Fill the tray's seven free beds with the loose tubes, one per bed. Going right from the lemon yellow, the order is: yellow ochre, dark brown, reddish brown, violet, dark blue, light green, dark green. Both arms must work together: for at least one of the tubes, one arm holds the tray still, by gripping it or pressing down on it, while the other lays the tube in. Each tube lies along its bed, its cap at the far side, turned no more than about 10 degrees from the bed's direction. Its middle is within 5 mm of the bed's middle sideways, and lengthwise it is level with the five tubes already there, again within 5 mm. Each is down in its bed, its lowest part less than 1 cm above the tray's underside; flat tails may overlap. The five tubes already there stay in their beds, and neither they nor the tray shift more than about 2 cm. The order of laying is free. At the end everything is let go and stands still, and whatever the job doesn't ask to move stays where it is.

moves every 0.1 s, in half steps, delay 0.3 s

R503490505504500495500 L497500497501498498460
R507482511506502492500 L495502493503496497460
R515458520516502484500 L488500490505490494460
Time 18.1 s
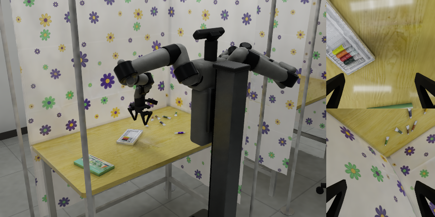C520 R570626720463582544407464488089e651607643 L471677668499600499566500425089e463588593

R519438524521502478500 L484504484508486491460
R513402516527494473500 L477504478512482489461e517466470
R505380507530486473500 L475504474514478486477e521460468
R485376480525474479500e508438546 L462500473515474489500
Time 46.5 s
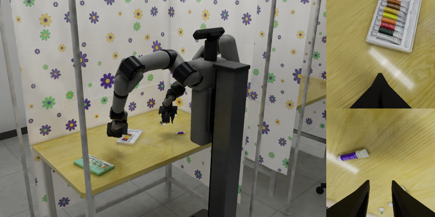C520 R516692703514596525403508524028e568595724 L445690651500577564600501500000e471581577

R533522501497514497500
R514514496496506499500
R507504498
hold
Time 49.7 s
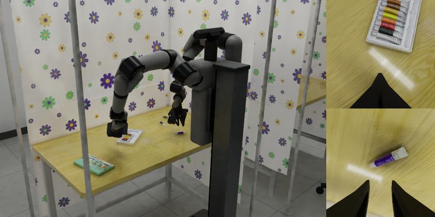C520 R528696703521596518411511544028e550572708 L445690651500577564600501500000e471581577

hold
hold
hold
R500500500501508498500
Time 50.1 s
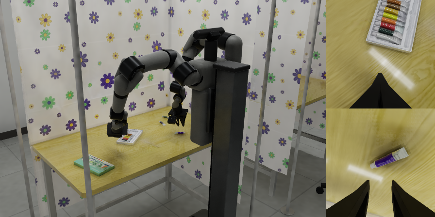C520 R528696703521596518411511545028e550572708 L445690651500577564600501500000e471581577

R500500500501516498500
R497502500501528498500
R501506496503538497500e517542535
R503508500504546495500e521552541
R510510498501552496500
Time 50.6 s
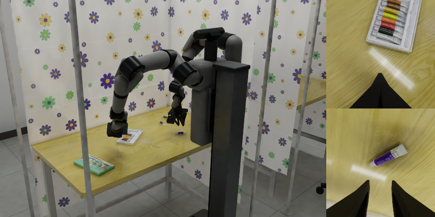C520 R527696703523596517415511552028e550573709 L445690651500577564600501500000e471581577

R510510501501552496500
R504508498501552496500
R507508498502552494500
R507508498501550493500
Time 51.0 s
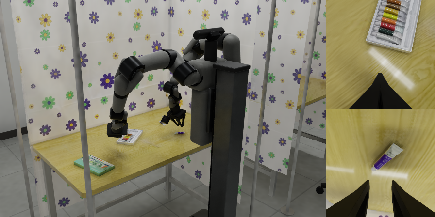C520 R527697703530595510439510579028e552583715 L445690651500577564600501500000e471581577

R508508499501546493500
R507506501500544494500
R508510499498532496500e489496491
R506514500500520497500e482488485
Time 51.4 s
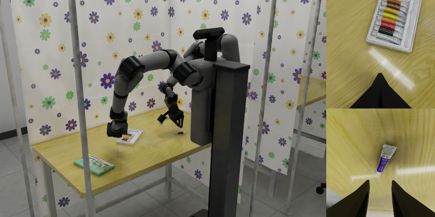C520 R527698703535594501471510595028e553589717 L445690651500577564600501500000e471581577

R501506498500506497500
R489498491
R498498496
hold
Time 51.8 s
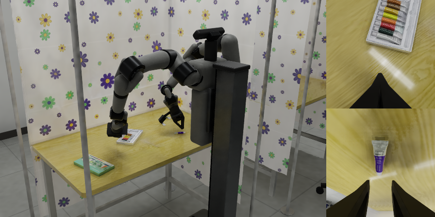C520 R529700704538593496486510599028e552590716 L445690651500577564600501500000e471581577

R498498496
R498500496
hold
hold
hold
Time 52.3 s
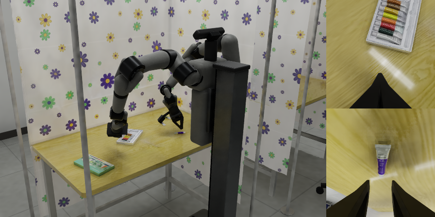C520 R528700703537593495487511599028e551589716 L445690651500577564600501500000e471581577

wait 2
R502506501
R503512503
R509526502502502501500
R513538497e488514493
R515534497e486510491
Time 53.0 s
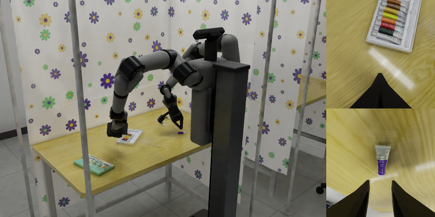C520 R528700703537593494487511599028e551590716 L445690651500577564600501500000e471581577

R508520494
R499512492
R504510495
R505506497498502499478
